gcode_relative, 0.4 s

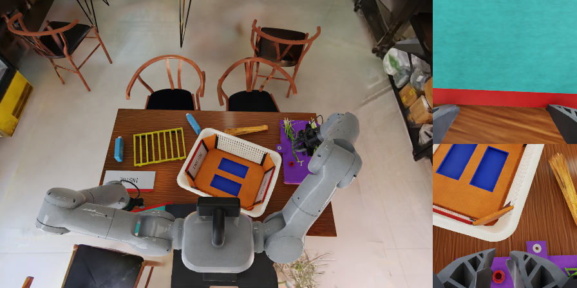R 421 -332 250, 9 49 -87, 100 -6 7, 16. L 170 432 14, 0 0 -100, -32 95 -1, 78. Camera -129 -13 1305, 46 3 -89, 4 -100 -2

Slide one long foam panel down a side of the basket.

T1 G91 G1 X-0.1 Y-0.7 Z-0.1 A0.0 B0.1 C-0.3 S16.5
T2 G91 G1 X-14.2 Y-0.4 Z0.1 A0.0 B-0.2 C3.3 S78.7
